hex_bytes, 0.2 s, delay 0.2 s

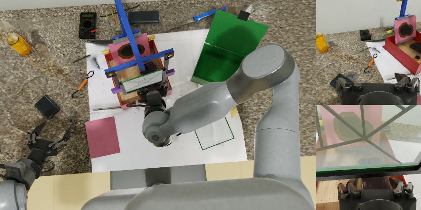R -26 989 343, -10 68 72, 97 -8 21, 78. L -339 870 145, 16 58 80, 98 -1 -19, 89. Camera 1044, 0 97 24, 100 0 0

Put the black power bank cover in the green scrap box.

8087FD8087FB7FE8071F6800800800800800800000
